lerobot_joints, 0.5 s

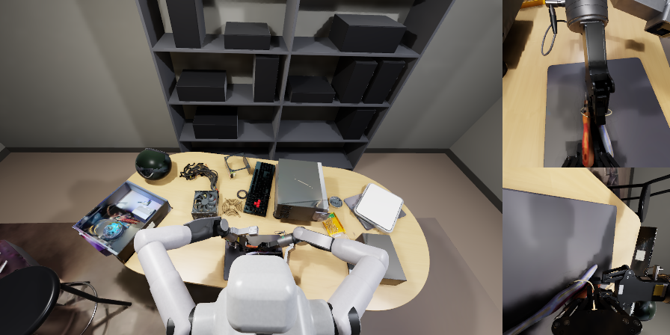R joints 70 51 -109 -93 -42 -34 -6, 349 -25 50, 0 82 -57, 0 57 82, 1. L joints -89 36 126 -94 -56 12 -29, 372 20 31, -4 -56 -83, -100 8 0, 18. Camera -67 59 1172, 67 -5 -74, -3 -100 3
{"right_j1.pos": 70.0, "right_j2.pos": 51.4, "right_j3.pos": -108.9, "right_j4.pos": -93.4, "right_j5.pos": -42.4, "right_j6.pos": -34.0, "right_j7.pos": -5.7, "right_grip.pos": 2, "left_j1.pos": -88.8, "left_j2.pos": 36.4, "left_j3.pos": 125.9, "left_j4.pos": -94.4, "left_j5.pos": -56.4, "left_j6.pos": 11.6, "left_j7.pos": -28.9, "left_grip.pos": 25}

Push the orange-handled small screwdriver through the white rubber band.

{"right_j1.pos": 70.0, "right_j2.pos": 51.4, "right_j3.pos": -108.9, "right_j4.pos": -93.4, "right_j5.pos": -42.4, "right_j6.pos": -34.0, "right_j7.pos": -5.7, "right_grip.pos": 0, "left_j1.pos": -88.6, "left_j2.pos": 35.0, "left_j3.pos": 125.4, "left_j4.pos": -94.6, "left_j5.pos": -57.1, "left_j6.pos": 13.1, "left_j7.pos": -27.8, "left_grip.pos": 0}
